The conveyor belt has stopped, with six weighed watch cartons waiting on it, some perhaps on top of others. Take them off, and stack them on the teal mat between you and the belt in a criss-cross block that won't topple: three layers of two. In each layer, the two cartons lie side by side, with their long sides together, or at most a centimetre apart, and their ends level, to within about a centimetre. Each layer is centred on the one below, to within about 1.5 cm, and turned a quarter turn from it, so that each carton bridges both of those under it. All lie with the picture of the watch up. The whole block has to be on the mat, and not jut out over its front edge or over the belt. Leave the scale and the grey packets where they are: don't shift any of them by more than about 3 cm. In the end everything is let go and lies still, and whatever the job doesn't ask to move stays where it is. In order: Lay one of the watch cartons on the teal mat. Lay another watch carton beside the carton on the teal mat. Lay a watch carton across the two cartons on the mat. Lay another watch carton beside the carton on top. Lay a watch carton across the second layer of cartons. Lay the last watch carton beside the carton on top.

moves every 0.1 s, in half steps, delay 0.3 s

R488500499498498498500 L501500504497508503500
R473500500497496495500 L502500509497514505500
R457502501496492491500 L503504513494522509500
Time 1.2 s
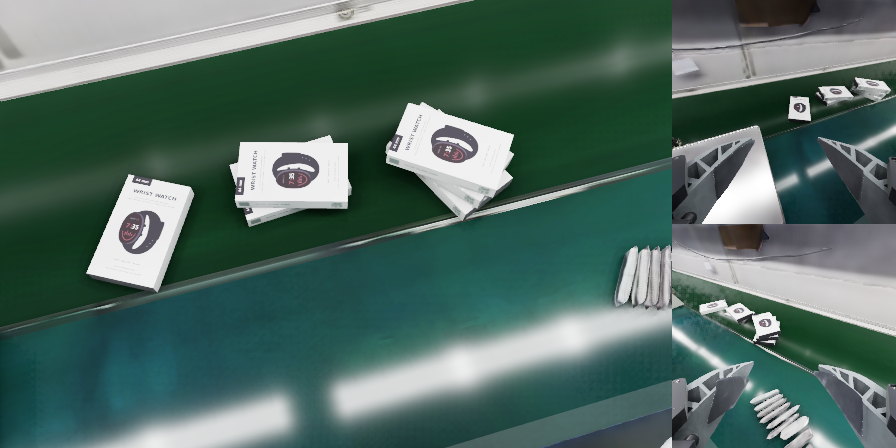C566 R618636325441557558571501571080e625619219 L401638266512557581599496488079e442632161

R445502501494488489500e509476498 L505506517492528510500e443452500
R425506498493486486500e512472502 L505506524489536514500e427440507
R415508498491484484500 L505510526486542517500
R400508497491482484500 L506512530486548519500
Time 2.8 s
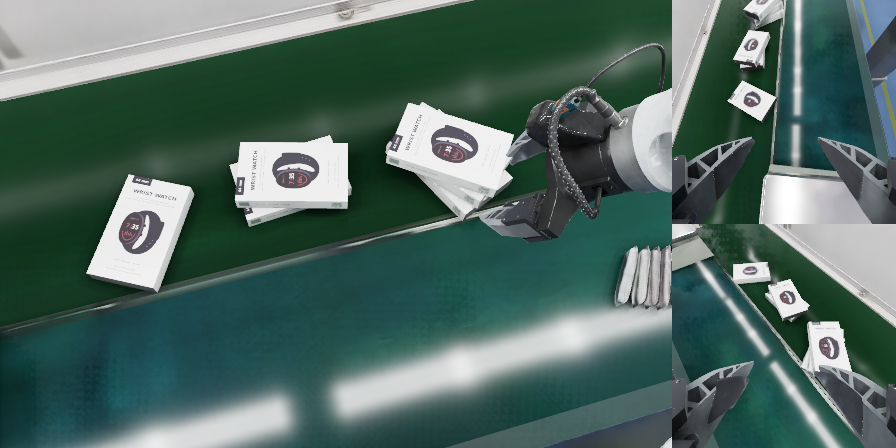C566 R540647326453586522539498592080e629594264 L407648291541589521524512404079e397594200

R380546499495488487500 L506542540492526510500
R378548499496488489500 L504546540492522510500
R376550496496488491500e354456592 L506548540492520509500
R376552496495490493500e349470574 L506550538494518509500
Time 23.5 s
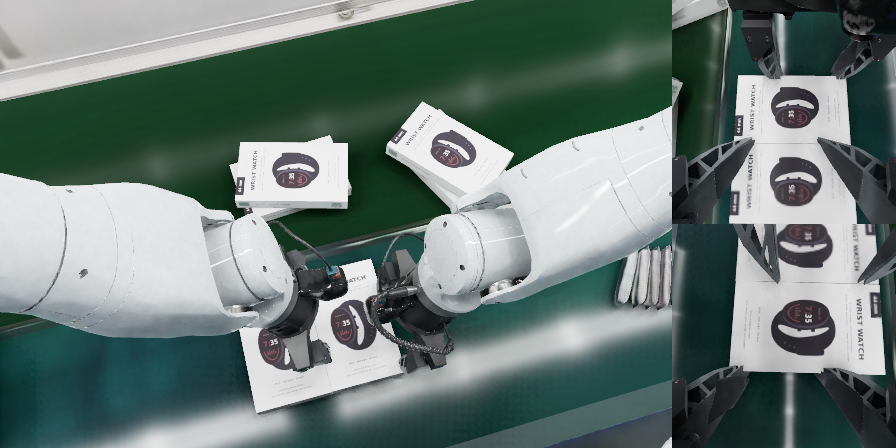C566 R522698300472596493474500597080e590574307 L496690302531595509526500403078e439560273

R486458556502508502500 L470464553501506504500
R482450566502508502500 L464460562501508504500
R478446585502510500500 L454460580501508506500
R477446597502512500500 L448460593500510508500
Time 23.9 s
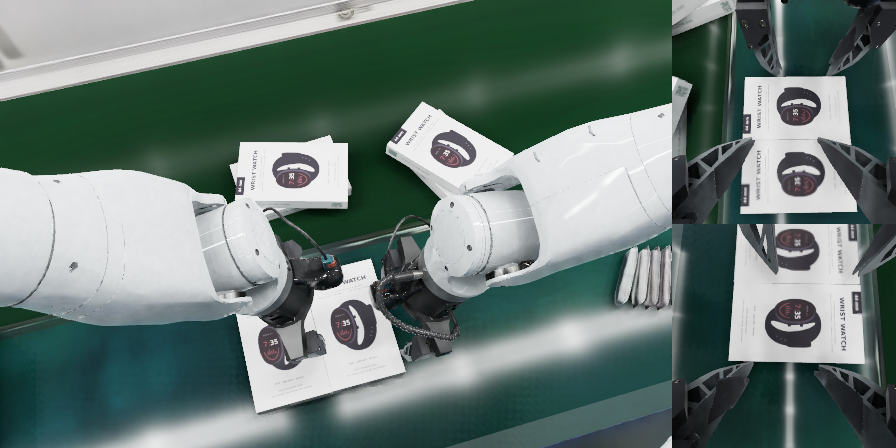C566 R522692305472596492477501597080e591571305 L493685306531595506523499403078e439558272

R473458609504514501500 L441472606502512509500e501520513
R473470611504516501500e479508512 L438484612502512509500e501538523
R473486607502514500500e474522519 L444502609501510506500
R475498601500514502500 L447510607503512507500
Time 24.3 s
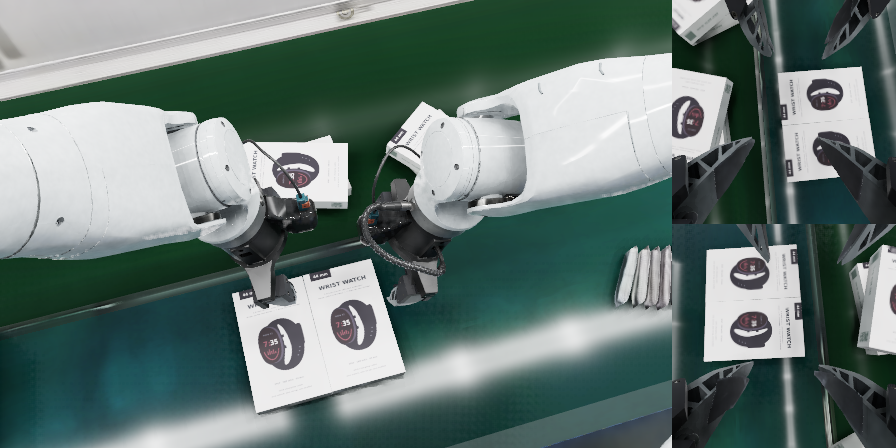C566 R517682323471595495485501599080e589568305 L482678322526597503514499401078e441558273

R479506588500512502500 L448518593500510508500
R481508578500512500500 L451520586500508508500
R485510562500510500500 L460520571501508506500
R485510552500508500500 L467518560501506504500
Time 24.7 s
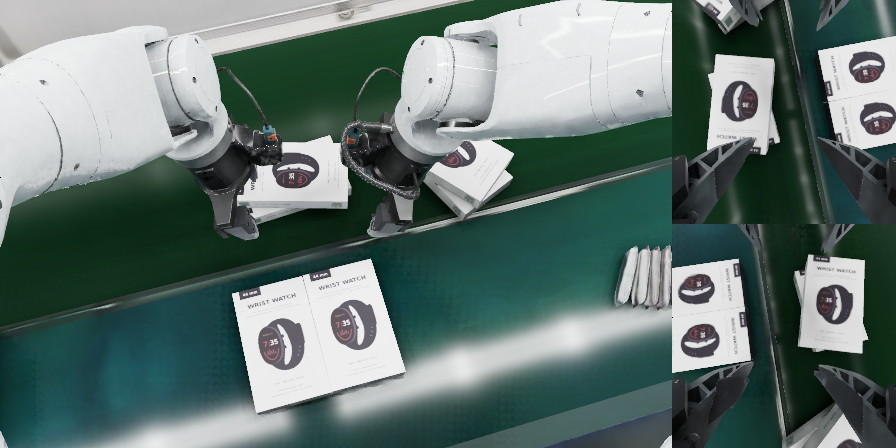C566 R513680344469595498494500600080e583571308 L471679342521598500505499400078e444568279

R491512535 L476516544
R491510525500504500500 L483514533502502502500
R496508511 L492510517
R498504502 L501506506
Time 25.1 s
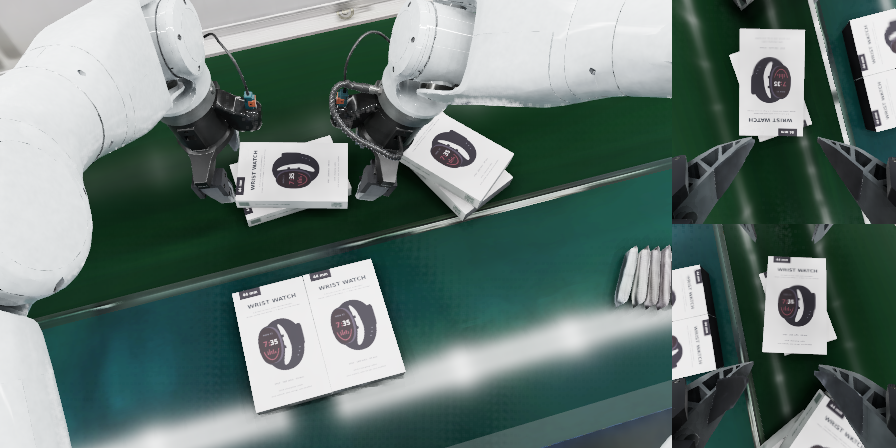C566 R510682355469595500500500600080e577574311 L464681354518598500500500400078e448580284

hold
hold
hold
R496514499 L501514504
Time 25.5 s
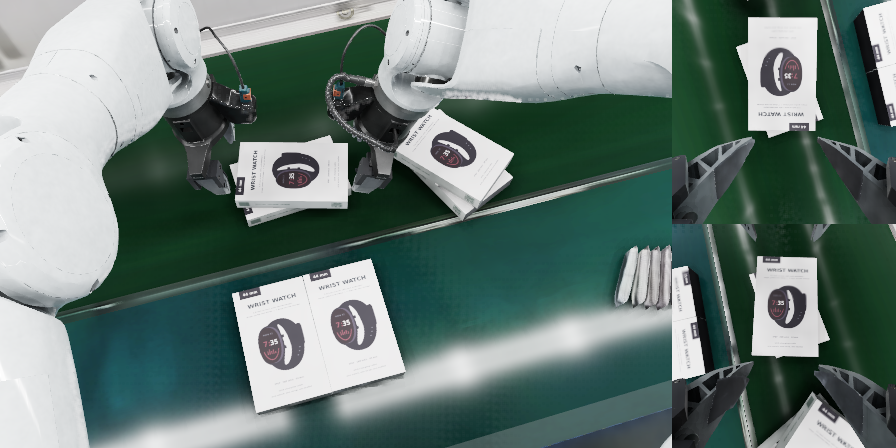C566 R510683357469595501501499600080e575576311 L463683356518598500500500400078e450585285

R493526503 L498526508
R493538503 L500538502
R494542501 L502542500
R496536499 L504536501
R498526500e475504503 L504526501
R490512500e469494502 L512514501
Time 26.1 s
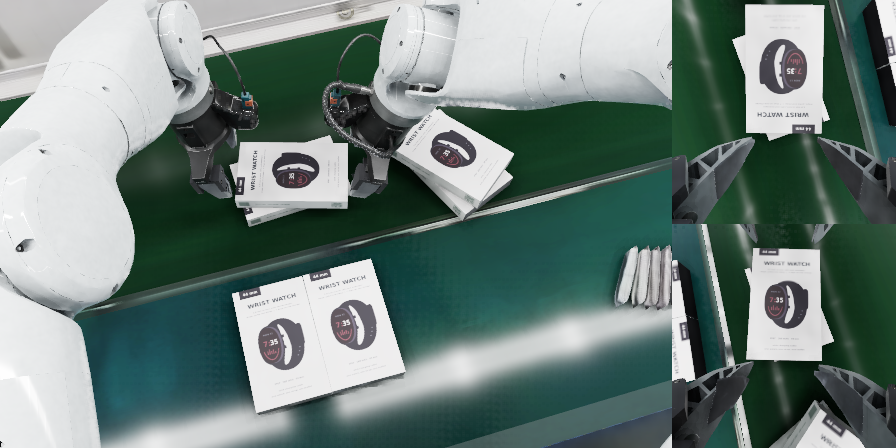C566 R509689357469595501502500600080e572579312 L463689357518598500500500400078e451590286

R487502501 L520504500
R479494502500498500500 L527500500500502500500
R477492501 L533498499
R478482499 L531490498
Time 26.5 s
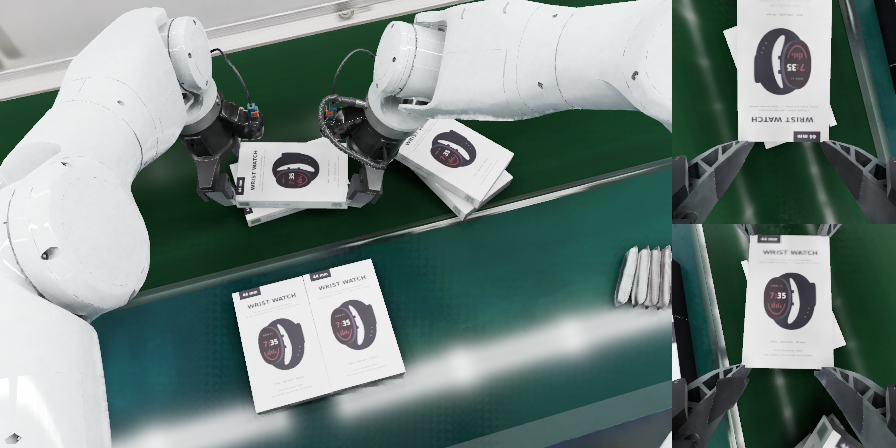C566 R507692356470595500502500600080e569580313 L464692357517599500500500400078e452593286

R480470500e487474495 L531480498501502494500
R479458502501498506500e489464494 L529468500499502494500e512468501
R477450503503496507500 L527462500499502494500e512466501
R473462500503498507500 L525476499
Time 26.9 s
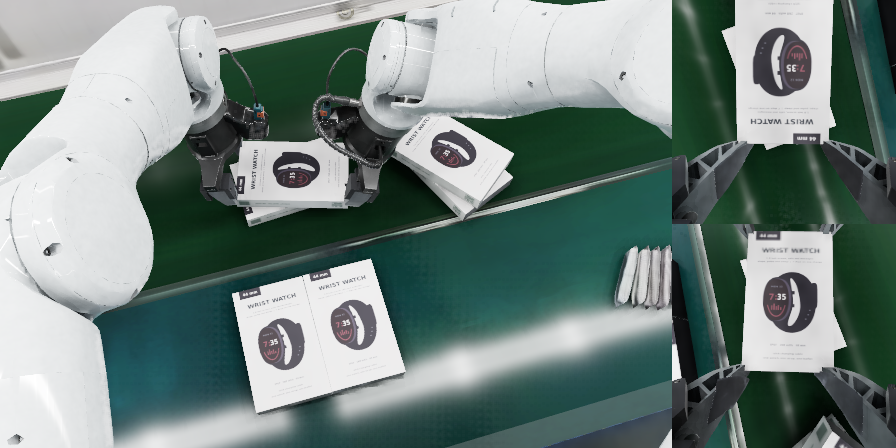C566 R507692356472596499502502600080e567579313 L465691357514599500499500400078e453590286

R476476499501498506500 L527492498499502494500
R478486499501498506500 L528502496499502494500
R478486499501498506500 L527502498499502494500
R477486501501498506500 L527500498499502494500
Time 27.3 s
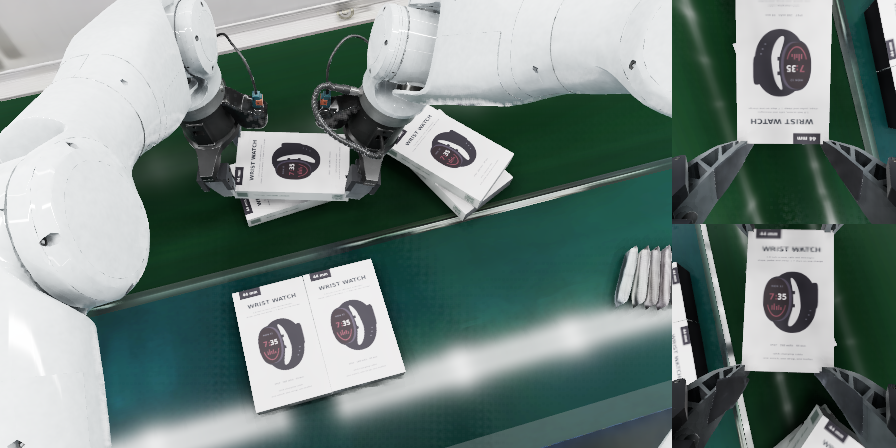C566 R507687356472596500502501600080e566575312 L465686357514599500499500400078e454586286

R477486501501498506500 L527500498499500494500
R478488499501498506500 L527500498499500494500
R478488499503498507500 L527500498499502494500
R477488501503498507500 L527500498499502494500
R477486501501498506500 L527500498499502494500
R477486501501498506500 L527500498499502494500
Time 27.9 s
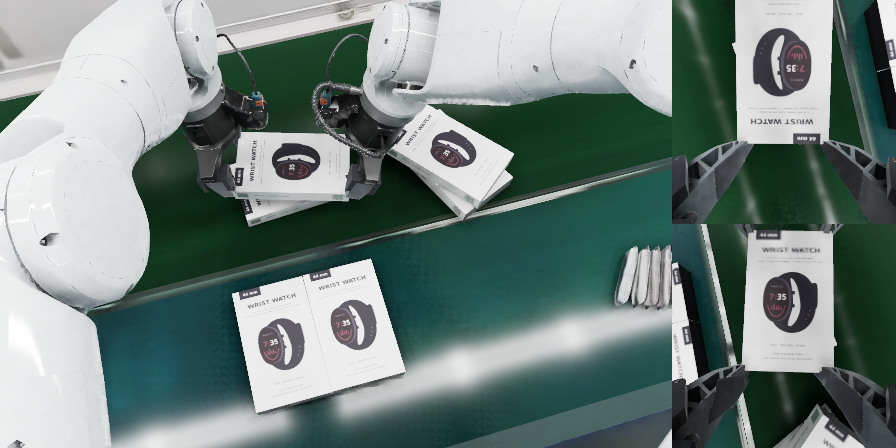C566 R507687356472596500502501600080e566575312 L465686357514599500499500400078e454586286

R477486501501498506500 L527500498499502494500
R477488501501498506500 L527500498499502494500
R481488486501496506500 L531500480500500492500
R482490470501494506500 L533502462500498492500
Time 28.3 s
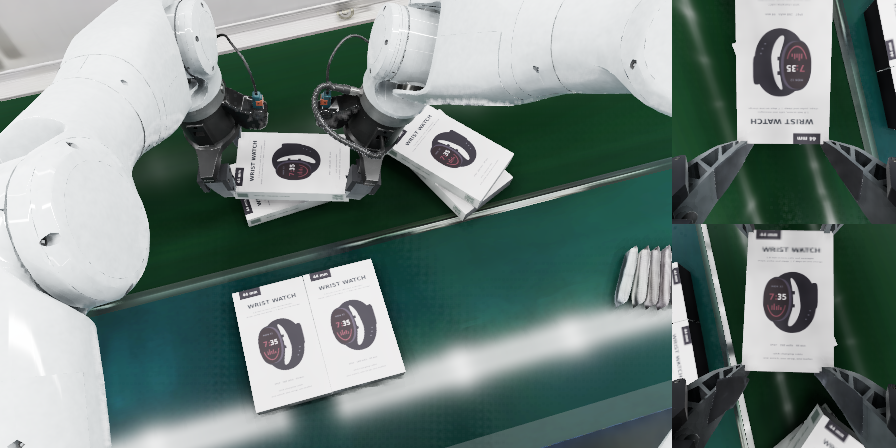C566 R507687356472596500502501600080e567574312 L465686357514599500499500400078e453585286

R486488450501492506500 L537500440498496491500
R490488441501492506500 L542498429498494489500
R493488429501490506500 L544498415499494487500
R496490422501490506500 L546496409501494488500
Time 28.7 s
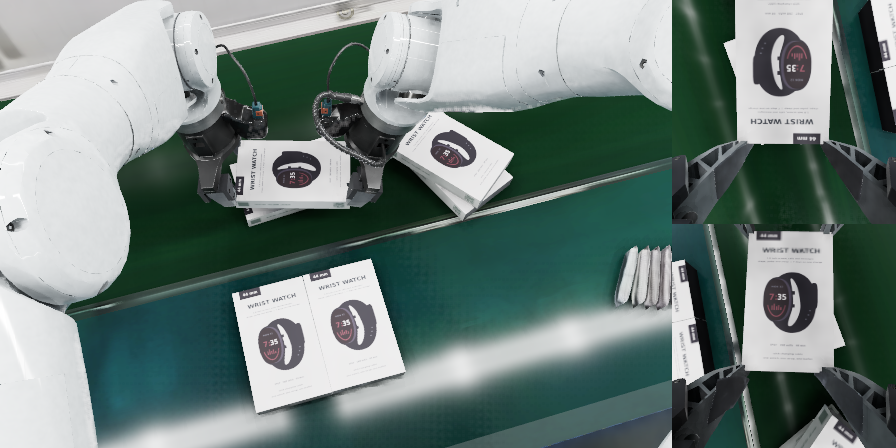C566 R508687351472596499499501600080e569573311 L465687351515599501501500400078e451579284

R498490412499488506500 L548496400500492490500
R499490406499488504500 L547496391499492487500
R499492400499486504500 L549494386499490487500e449458459
R500492396499486506500 L547494383501490488500e444468457
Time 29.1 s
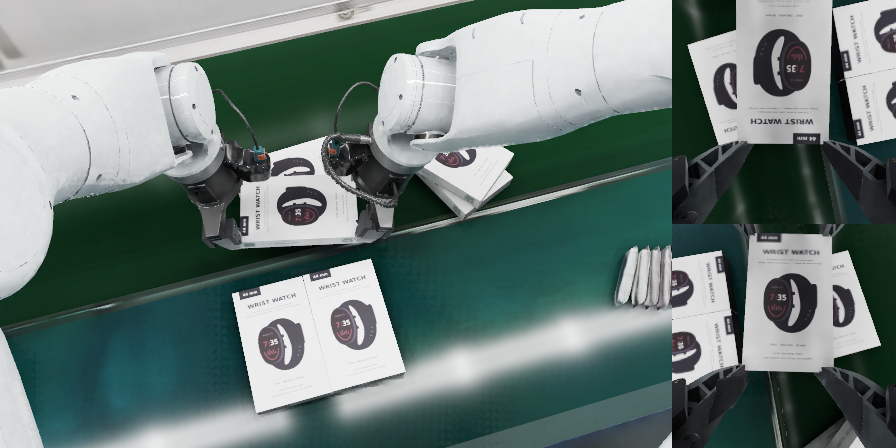C566 R511688336472596498493500600080e574568309 L468688334518598502508501400078e444567278

R502494394499486506500e539496490 L551494382501492488500
R502494392499486506500e537502491 L550494382501492488500
R497492397499488506500 L544492389501492488500
R494490401497488505500 L543492395501492488500e451498463
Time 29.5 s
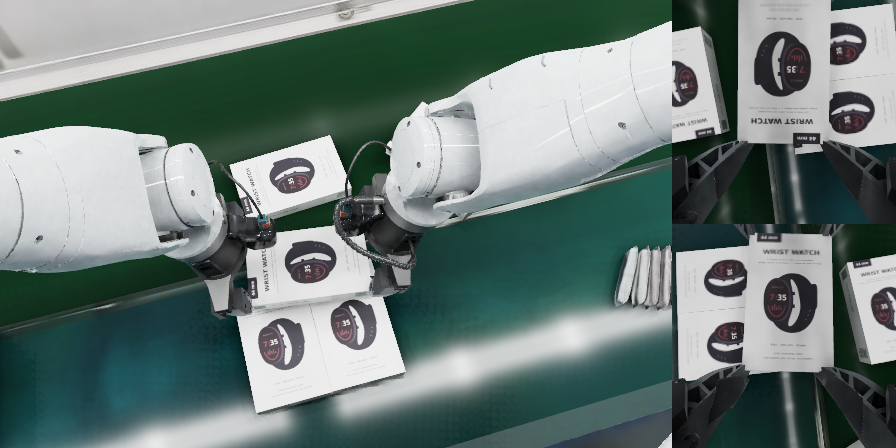C566 R515688317474596496485500599080e580565307 L473689311521598504516501401078e435559271

R493490417499490506500 L541492413500492490500e453506470
R494492429499492506500 L542492427502494488500
R493492447499492506500e515510499 L537490449502496490500
R486490458498494508500e515510499 L531490462502498490500
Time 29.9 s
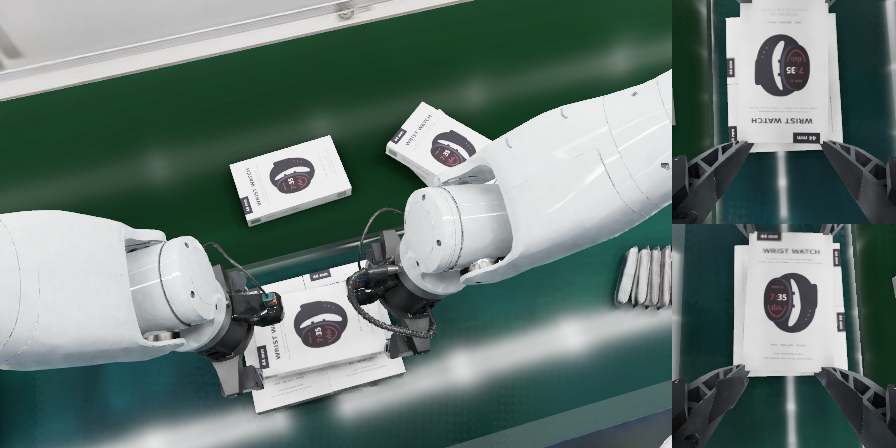C566 R517689298475597494478500597080e584566306 L476689290523597506523500403078e428557264

R480490479498498510500 L524490485502500492500
R478490489498498508500 L521490496502502492500
R478490497500498508500 L522490505503502495500
R478490497500498508500 L522492505503502495500
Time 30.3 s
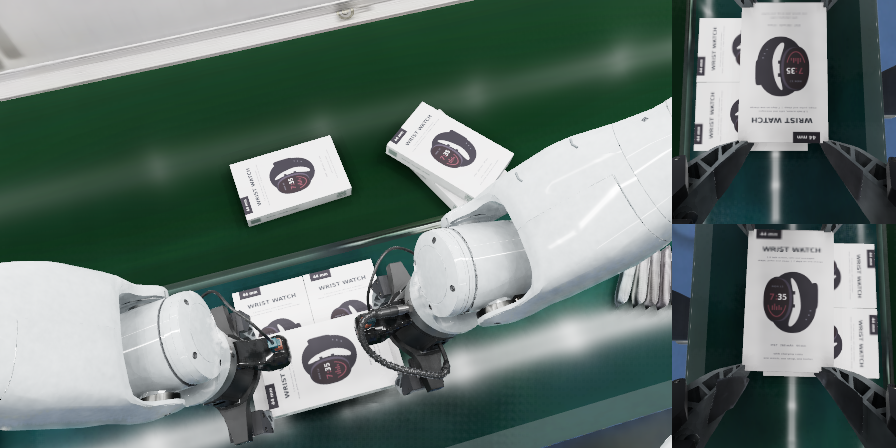C566 R519689291475597492475501597080e585567306 L479689281525597506526500403078e424558262

R478490497500498508500 L522492505501502494500
R478490495498498508500 L522490505502502492500
R478490495498498508500 L522490505504502493500
R478490497500500508500 L521492507503502495500
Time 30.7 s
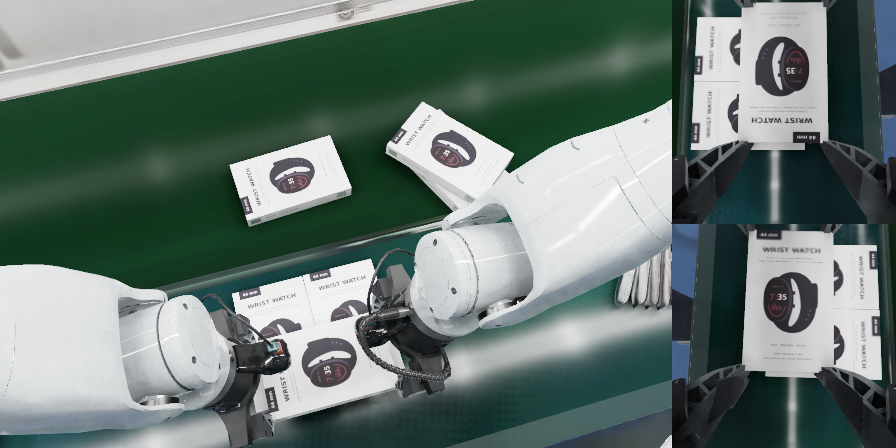C566 R519689291475597493475501597080e586567306 L479689281525597506526500403078e424558262

R478490497500500508500 L521492507503502495500
R478490497500498508500 L521490507503502495500
R478490497500498508500 L521490507502502492500
R478492497500498508500 L521490507502502492500
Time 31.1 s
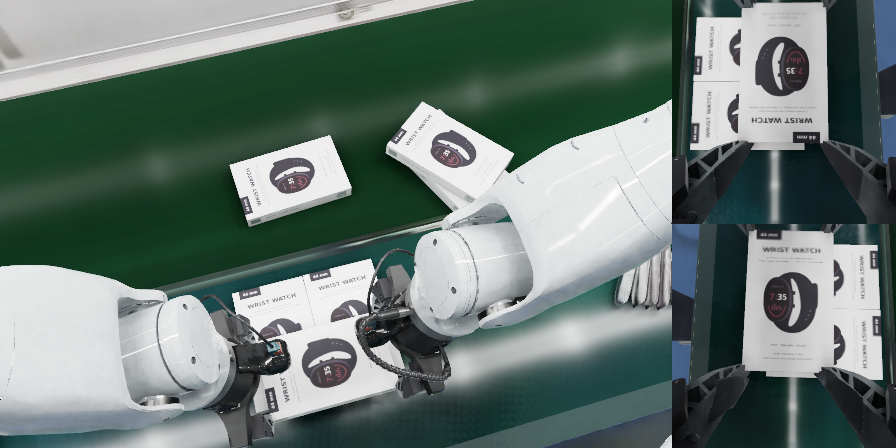C566 R519689291475597492475501597080e586567306 L479689281525597506526500403078e424558262

R478492497500498508500 L521492507503502495500
R478500499500498508500 L521500507503502495500
R478508499498498508500 L519506506503502495500
R482508498499500506500 L517508506504502493500
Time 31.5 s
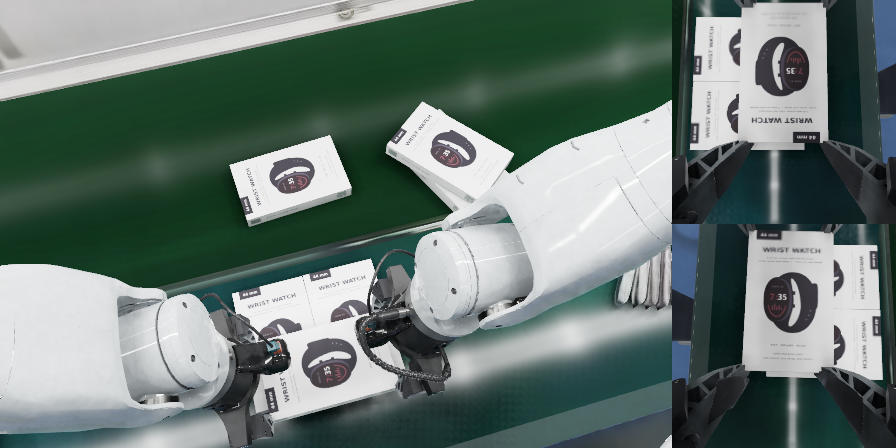C566 R519689291475597493475501597080e585567306 L479689281525597506526499403078e424558262

R486506497501500506500 L516508503502502492500
R494504499500500508500 L506506499501500494500
R504502499498500508500 L497506495
R508494502 L493496494
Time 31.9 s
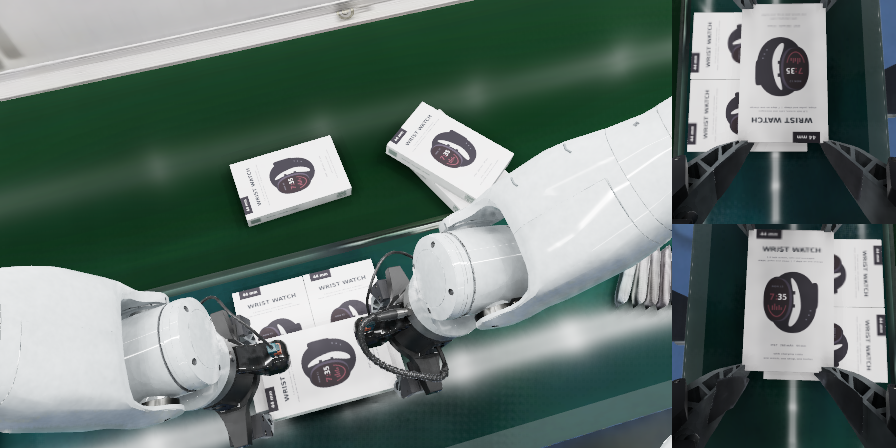C566 R519691291475597493475501597080e585568306 L478692281526596507525500403078e424559263

R514488503 L487490493
R505476524502500500500 L488474518
R496466540 L490464537
R487460571502498498500 L487458569502496498500e492482478
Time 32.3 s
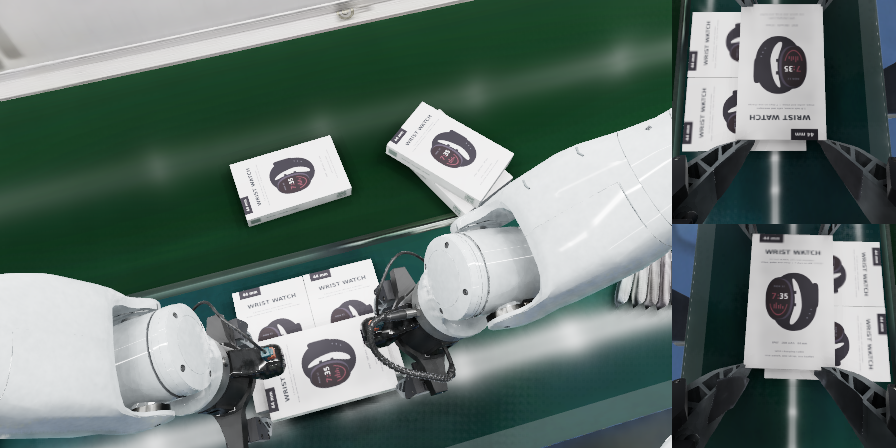C566 R520691291472596492474501597080e587568305 L477691280528596507525500403078e422559261

R483458590503498497500 L484460585e491490484
R475468617507498497500e484490501 L479468610504496499500
R471478629506498499500e475504511 L478478624504496501500
R472492633505498497500 L477490630504494501500
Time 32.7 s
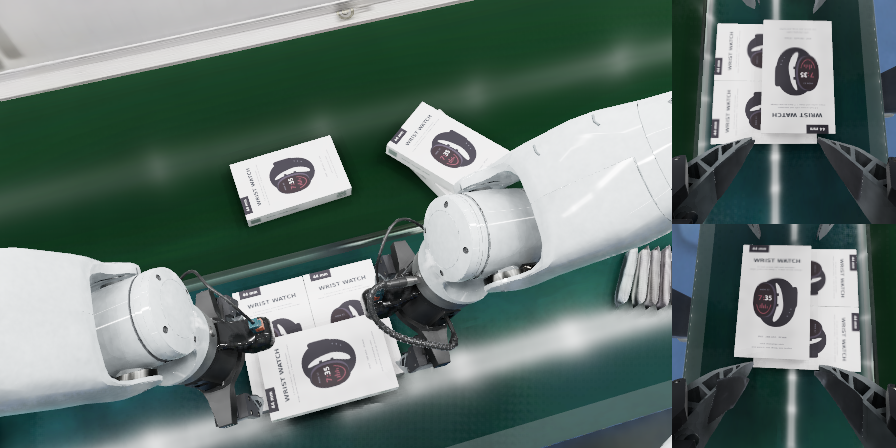C566 R519684302474596490473503596080e587564304 L475684290529596506526498404078e423556259

R474500633503496497500 L477498628e508542539
R474510633503496497500 L475506626502496498500e507554542
R474516633503498497500 L479512628501494496500
R474520621503498497500e437558528 L479518618
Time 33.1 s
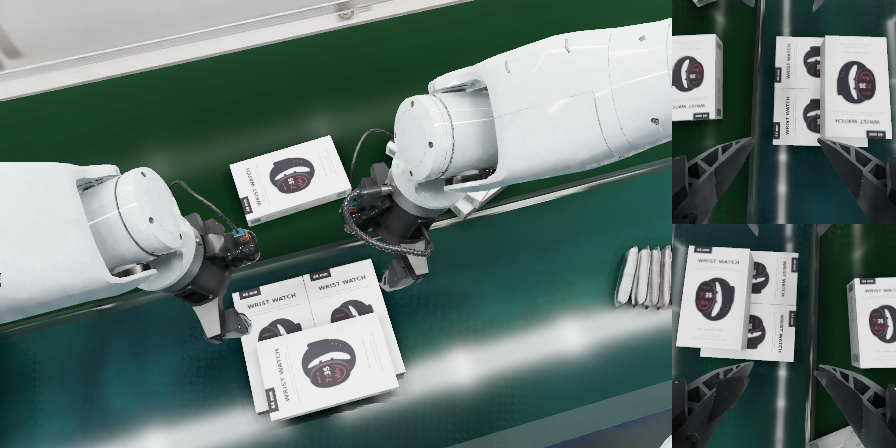C566 R514681327476597491470501595080e579565306 L469682314528596508528500404078e425560264

R478524614503498497500e438564524 L481520608502496498500
R481526592501498496500 L483520588
R484524576 L486520575502496500500
R486520554 L490516555
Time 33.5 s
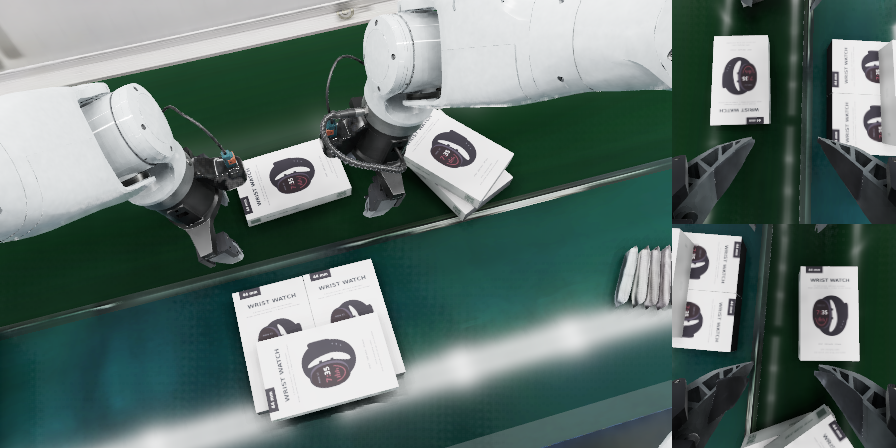C566 R509684352478597492468501595080e567573311 L465685337529595509531499405078e430570273

R493516542 L495512542
R496510520 L499506522
R498504508 L502502509
L503500503
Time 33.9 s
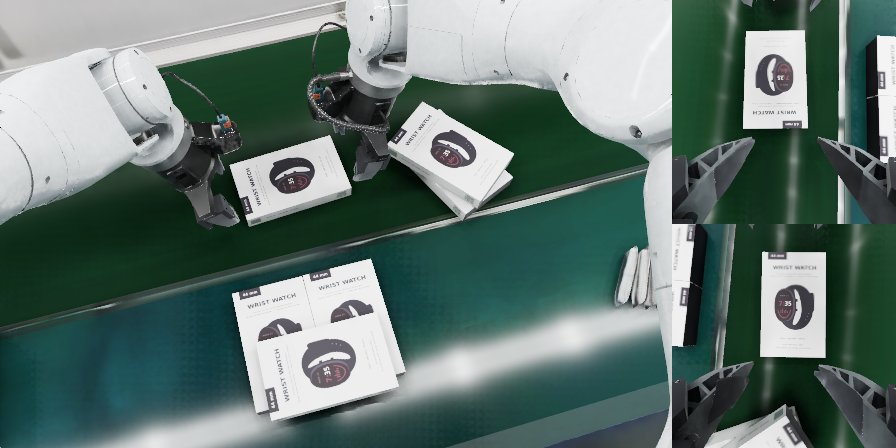C566 R507688364480598492468501595080e558583313 L462688349529595510532500405078e434578278

L503498503
L504498501
hold
hold
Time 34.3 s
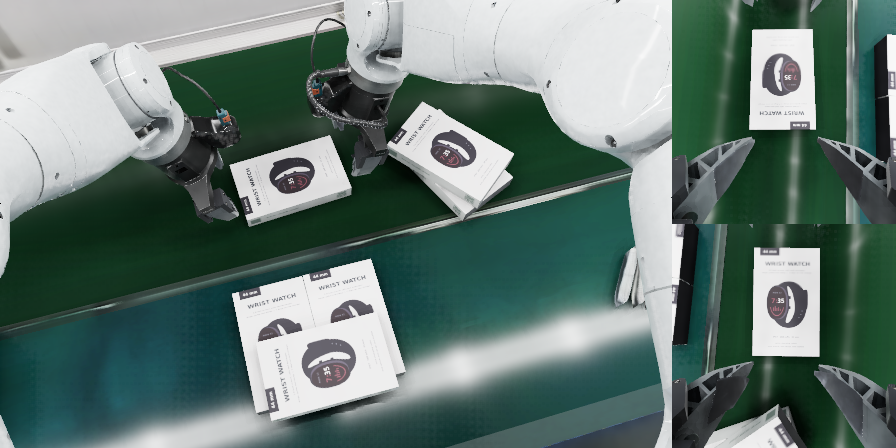C566 R506688365480598493468501595080e556585314 L462689350529595510533500405078e436581279

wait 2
R498524502502498498500 L503522503
R497546503 L505544505
R498554498 L506552501
R502548498 L502546500
R493526496 L507526504
R483510492e474500497 L515510505
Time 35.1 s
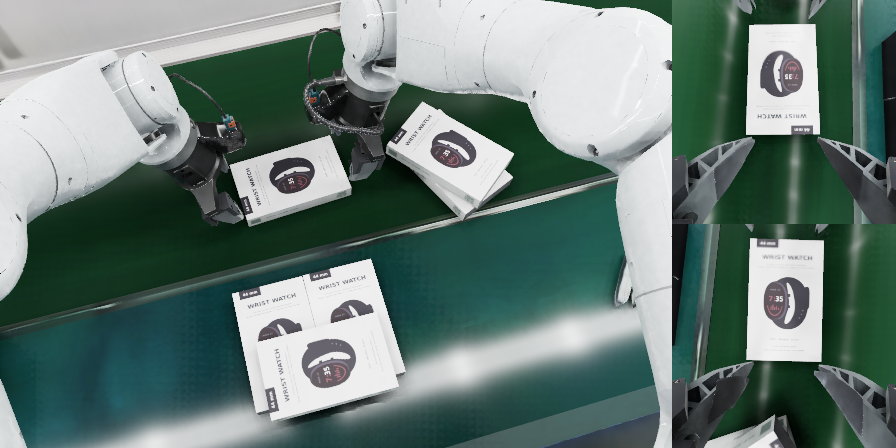C566 R505694366480598493467500594080e554589314 L464695351529595510532500405078e437584280

R479500492e474490497 L521498508e525494509
R479496492500496500500 L527496506e527490510
R480486490 L525486505
R478476489 L523476505
